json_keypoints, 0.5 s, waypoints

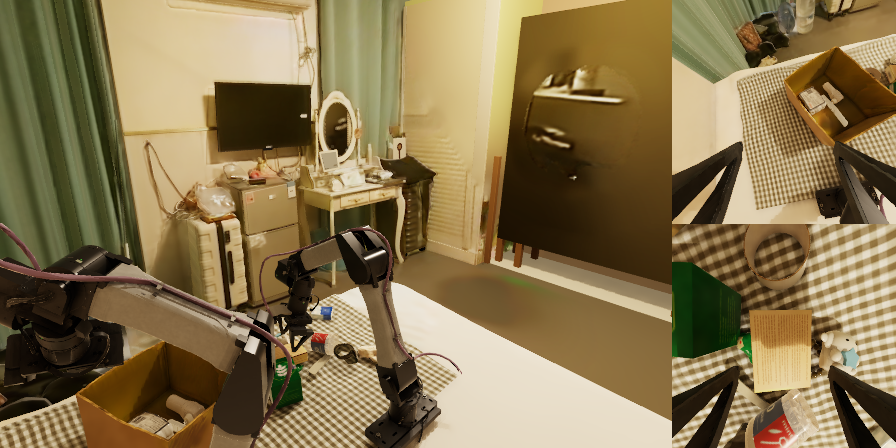R 376 -188 83, 8 28 -96, 95 -31 0, 89. L 230 340 361, 65 -6 -76, -25 -96 -13, 90. Camera -439 409 772, 68 -66 -32, -69 -72 0
{"right": {"points": [366.1, -220.9, 198.2, 324.5, -171.0, 83.5, 428.1, -204.8, 83.0]}, "left": {"points": [152.2, 347.7, 452.6, 216.4, 287.6, 354.2, 243.5, 392.7, 368.7]}}

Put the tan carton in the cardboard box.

{"right": {"points": [381.5, -220.0, 181.0, 325.7, -168.8, 73.0, 429.1, -201.9, 59.4]}, "left": {"points": [152.2, 347.5, 452.8, 216.3, 287.3, 354.4, 243.5, 392.5, 368.9]}}
